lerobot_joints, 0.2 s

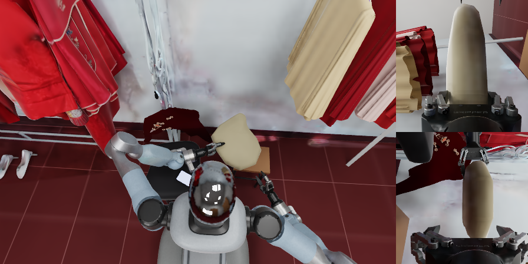R joints -120 32 33 107 -55 6 55, 313 -283 582, 87 49 8, -8 -3 100, 103. L joints 149 54 -71 -102 14 6 -50, 453 -87 630, 37 -93 1, 5 0 -100, 65. Camera -156 29 1817, 50 3 -86, 6 -100 0
{"right_j1.pos": -119.9, "right_j2.pos": 31.9, "right_j3.pos": 33.2, "right_j4.pos": 107.4, "right_j5.pos": -55.3, "right_j6.pos": 5.6, "right_j7.pos": 55.4, "right_grip.pos": 100, "left_j1.pos": 149.4, "left_j2.pos": 54.1, "left_j3.pos": -70.5, "left_j4.pos": -101.8, "left_j5.pos": 14.1, "left_j6.pos": 6.0, "left_j7.pos": -50.0, "left_grip.pos": 63}

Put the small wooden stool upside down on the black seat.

{"right_j1.pos": -115.0, "right_j2.pos": 33.8, "right_j3.pos": 28.6, "right_j4.pos": 102.6, "right_j5.pos": -57.3, "right_j6.pos": 7.1, "right_j7.pos": 57.4, "right_grip.pos": 93, "left_j1.pos": 146.2, "left_j2.pos": 49.3, "left_j3.pos": -68.7, "left_j4.pos": -106.0, "left_j5.pos": 15.3, "left_j6.pos": 4.1, "left_j7.pos": -50.3, "left_grip.pos": 23}
